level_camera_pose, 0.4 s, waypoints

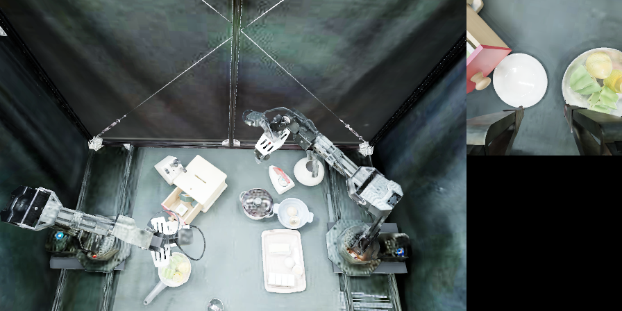R 125 972 466, -29 95 -13, -64 -29 -71, 39. L -205 1120 201, 11 99 12, 17 10 -98, 42. Camera 1232, 2 90 44, 100 -2 0
R531743367471595487436471429039 L449780300511599512517510402042

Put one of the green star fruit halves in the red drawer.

R531743367471595487436471429040 L446786284505600498484499401042
